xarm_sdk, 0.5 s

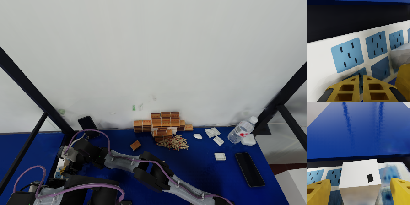R 179 464 66, -12 93 -35, 99 9 -10, 66. L 92 457 47, 51 29 -81, 86 -13 50, 0. Camera -45 29 794, 64 1 -76, 1 -100 0
right.set_servo_cartesian([178.8, 463.7, 65.7, -164.4, -68.4, 80.8])
right.set_gripper_position(608)
left.set_servo_cartesian([91.8, 457.2, 47.2, 148.3, -18.5, 92.5])
left.set_gripper_position(0)

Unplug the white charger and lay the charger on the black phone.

right.set_servo_cartesian([177.0, 469.9, 58.1, -165.0, -68.1, 81.5])
right.set_gripper_position(601)
left.set_servo_cartesian([92.9, 453.7, 37.2, 150.2, -13.9, 89.7])
